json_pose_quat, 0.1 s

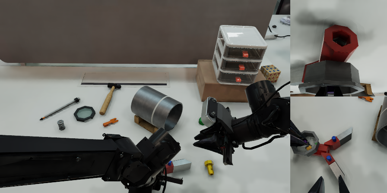R 355 -137 131, 22 77 -60, 96 -27 0, 18. L 305 -9 59, 50 -13 -86, 26 97 0, 9. Camera -43 1 606, 77 0 -63, 0 -100 0
{"right": {"position": [0.355, -0.137, 0.131], "rotation": [0.271, -0.712, -0.541, -0.357], "gripper": 0.018}, "left": {"position": [0.305, -0.009, 0.059], "rotation": [0.265, 0.125, 0.955, -0.035], "gripper": 0.009}}

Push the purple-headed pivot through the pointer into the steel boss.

{"right": {"position": [0.355, -0.137, 0.130]}, "left": {"rotation": [0.264, 0.126, 0.956, -0.035], "gripper": 0.021}}
